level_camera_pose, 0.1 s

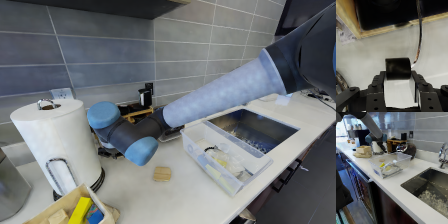R -201 411 399, -13 91 40, 95 0 32, 28. Camera 636, 1 45 89, 100 -2 0
R450603350487591540595500532028

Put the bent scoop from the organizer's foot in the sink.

R454593337487591540594500533000
